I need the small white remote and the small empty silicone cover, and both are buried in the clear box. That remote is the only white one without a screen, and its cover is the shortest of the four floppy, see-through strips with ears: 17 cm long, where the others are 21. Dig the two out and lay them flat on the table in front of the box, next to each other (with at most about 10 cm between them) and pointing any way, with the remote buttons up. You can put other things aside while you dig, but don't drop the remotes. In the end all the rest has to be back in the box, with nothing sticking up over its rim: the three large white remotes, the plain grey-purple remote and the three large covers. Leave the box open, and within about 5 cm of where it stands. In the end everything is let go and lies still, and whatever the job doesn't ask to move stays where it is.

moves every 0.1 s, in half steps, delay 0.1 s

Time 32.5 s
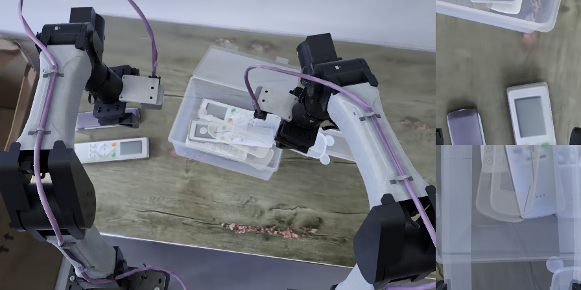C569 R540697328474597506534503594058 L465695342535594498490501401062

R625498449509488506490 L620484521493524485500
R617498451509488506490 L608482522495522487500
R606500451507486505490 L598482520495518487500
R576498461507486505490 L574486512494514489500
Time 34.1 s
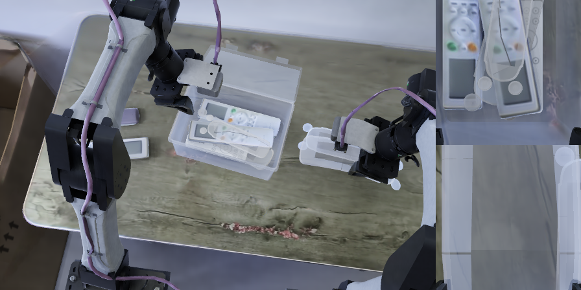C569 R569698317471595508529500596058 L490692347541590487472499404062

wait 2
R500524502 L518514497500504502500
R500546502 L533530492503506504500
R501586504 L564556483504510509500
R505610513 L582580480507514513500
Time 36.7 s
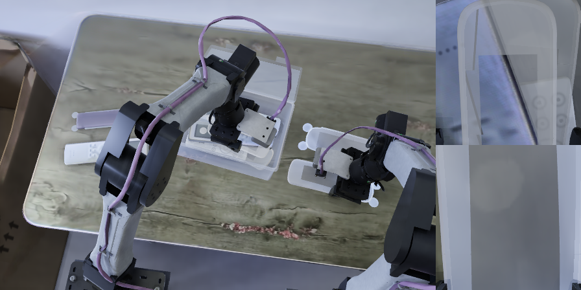C569 R568736316470595507529502596058 L515725339527595487456500410062

R503504506
R503504506502502498522 L500502498
R505504505502502498522 L500504498
R505504503502502498516 L500504498500500500468
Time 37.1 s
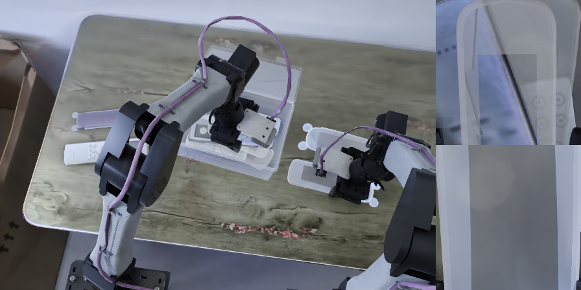C569 R569736317470595509529500596078 L515725338527595487456500410062

R504502499 L502502500500500500468
R501502496 L502500500500500500483
R501502496 L502500500500500500485
R503502495 L502500500500500500486
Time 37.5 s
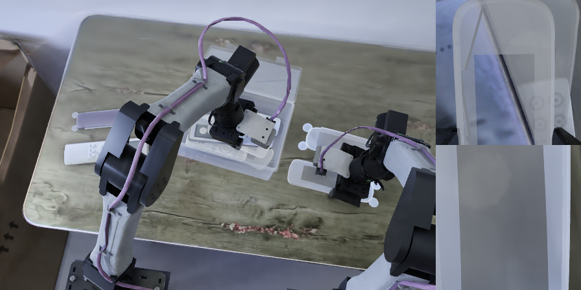C569 R569736317471595509530500596078 L515725338527595486456500410044

R503502495 L502500500500500500486
R503502495
R501502496
R501502496
R501502496
R503502495 L500482502
R503502495 L500466502
R503480495 L500434502
R501456496 L502406502
R496414499 L500380498
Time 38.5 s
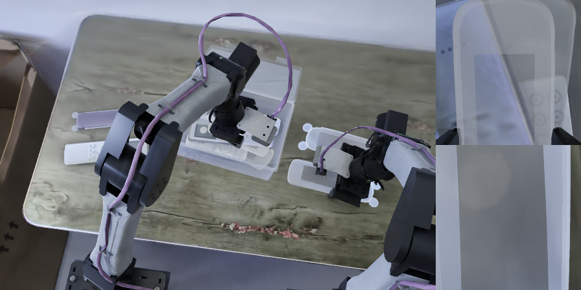C569 R569736317471595509530500596078 L515722339527595486457499410044

R488376502 L497362493
R479348506 L482360471
R467342498 L472362450498496500490
R446354494492498502500 L453406415498492500490
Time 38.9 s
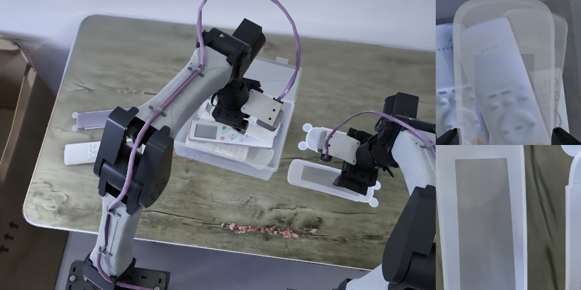C569 R568717322472595513530495595078 L515704339527595487457500410044

R433366493488500502500 L443444397498486500490
R408388500489502508500 L437484386500484500490
R394406509492504512500 L447500398504484497490
R381434517493504516500 L462506420509484494490
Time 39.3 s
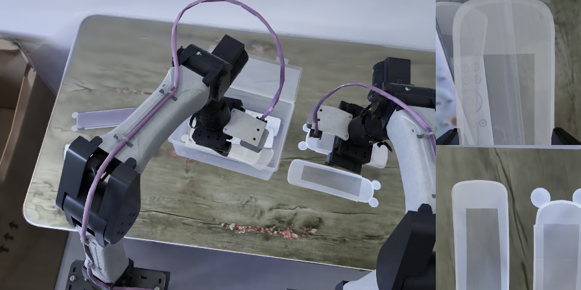C569 R555699327471595512527496596078 L504701320525595484464494407044

R373454529494506520500 L471504436511486492490
R376470534496506519500 L481498457513488491490
R383472537498508519500 L488494470511490494490
R407470535501508516500 L498488488511494494490
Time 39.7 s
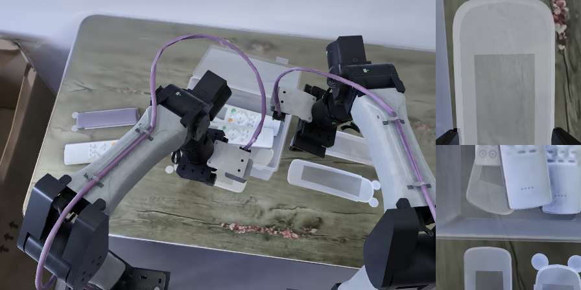C569 R536695332465593509527501596078 L498704309526595486470495405044

R427468531503508516500 L502488500509496494490
R459474518502506512500 L505486503509498494490
R477478509504504509500 L502486502507500495490
R486480503503502507500 L502486500507500497490
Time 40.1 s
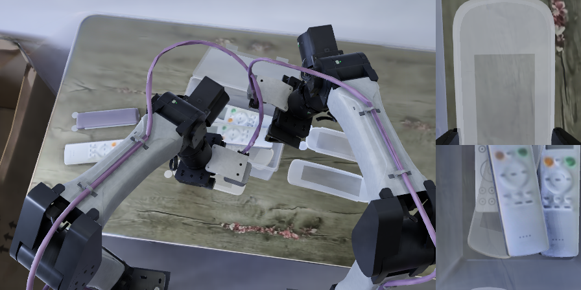C569 R528694336462592510530502595078 L499704309527595488472496404044

R488480502503500506500 L502484500506502497490
R488480500503498506500 L502486500506502497490
R488480500503498506500 L500492500
R489484498503498506500
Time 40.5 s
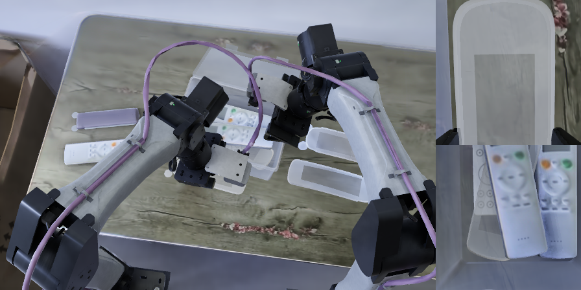C569 R528693337461591511530501595078 L499702309529595490472499404044

R493488497
R495490497
R500492498
R500492498
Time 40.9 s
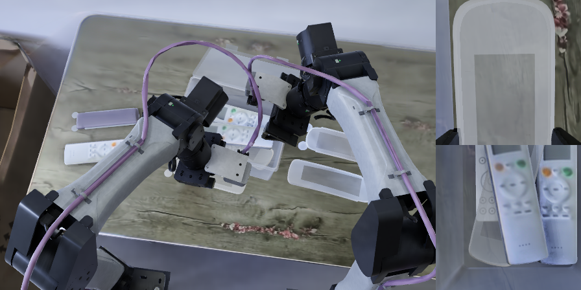C569 R527692336459591511530502595078 L499702309529595491472499404044

R500492500
R500492500
R500492500
R502494500
R502496500
hold
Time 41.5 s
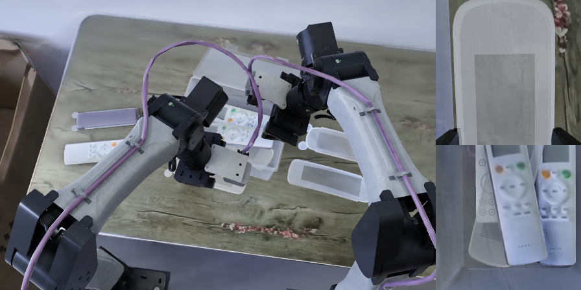C569 R527691336459590512530501595078 L499702309529595491471499404043

hold
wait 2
R487518505499496496500 L500520500502500500490
R473534509499492494500 L500540500506500497490
R449566520498486488500 L500578500511498496490
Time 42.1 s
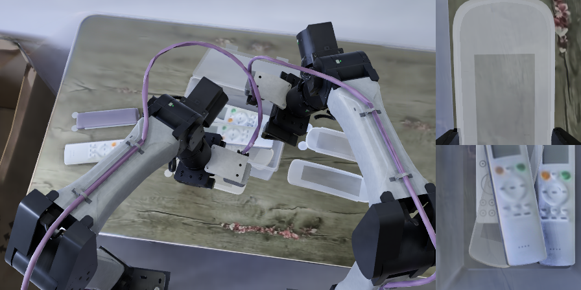C569 R525691336459590511528501596078 L498705308528595490471499404043

R435596533495484483500 L503598507517498495490
R427622545494480479500 L511608516523498491490
R430628548497480476500 L518608529526498489490
R445618543500486480500 L521594535522496488490
